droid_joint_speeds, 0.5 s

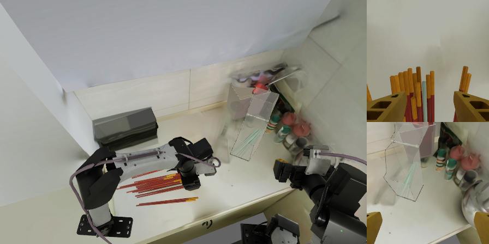R joints -24 29 58 -63 -19 -12, 175 -325 280, 84 0 -54, -1 -100 -1, 94. L joints -58 104 75 -52 7 17, 181 -10 69, -1 -21 -98, -96 -26 6, 47. Camera -98 12 875, 56 3 -83, 6 -100 0

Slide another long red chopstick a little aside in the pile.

[0.00, 0.00, 0.00, 0.00, 0.00, 0.00, 0.00, 0.00, 0.06, 0.01, -0.01, -0.01, 0.00, 0.50]
